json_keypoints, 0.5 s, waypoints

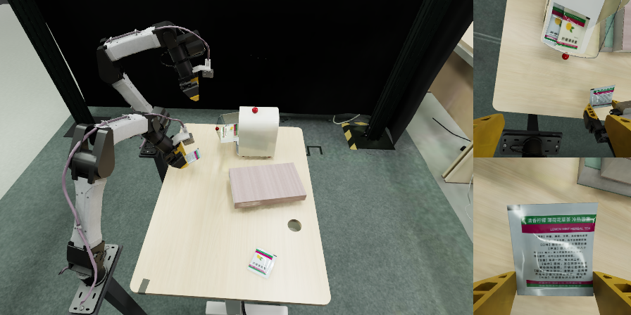R 189 132 81, 58 6 -81, 34 -92 18, 68. L 222 331 259, 33 -14 -94, 19 -96 21, 93. Camera 444 -575 836, -5 69 -72, 100 6 0
{"right": {"points": [120.0, 125.1, 179.1, 174.4, 172.6, 73.7, 204.4, 91.8, 89.2]}, "left": {"points": [183.3, 347.4, 371.3, 233.2, 276.7, 270.7, 211.4, 385.4, 247.3]}}

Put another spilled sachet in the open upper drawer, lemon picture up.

{"right": {"points": [106.1, 83.9, 191.4, 184.9, 132.7, 104.3, 216.5, 59.8, 132.9]}, "left": {"points": [207.1, 303.3, 369.4, 243.2, 212.6, 279.3, 221.2, 316.5, 238.0]}}
